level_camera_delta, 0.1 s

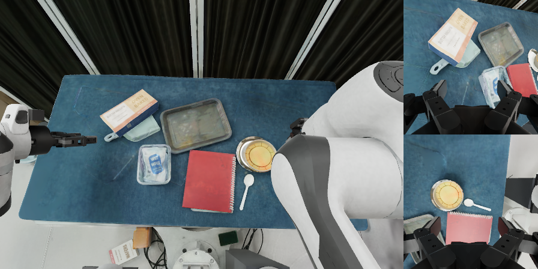R 225 530 151, 1 100 2, 0 2 -100, 85. L -340 648 252, 54 76 35, 84 -46 -29, 76. Camera 843, 1 93 38, 100 -1 0

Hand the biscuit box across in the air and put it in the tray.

L486523525495474475500
